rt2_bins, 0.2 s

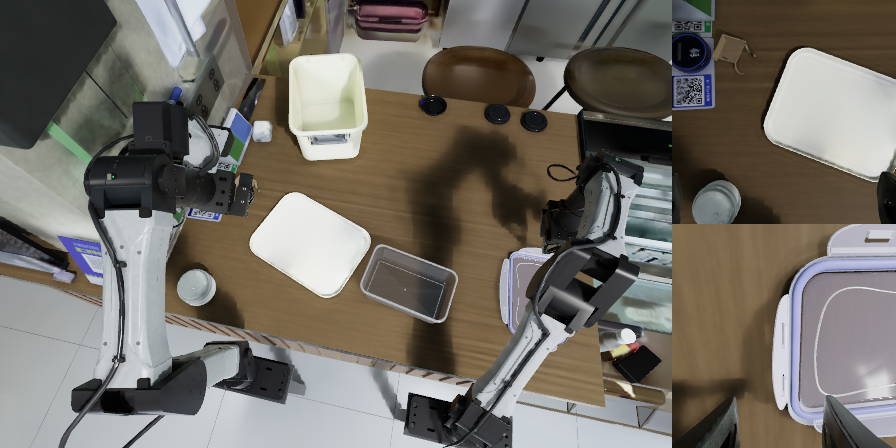R 421 -387 64, -12 0 -99, -99 -1 12, 43. L 274 277 320, 49 1 -87, 1 -100 -1, 97. Camera -11 -10 873, 42 13 -90, 22 -98 -4

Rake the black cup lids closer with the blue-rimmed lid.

0 127 128 119 128 126 128 147 128 128 128 128 128 128 2
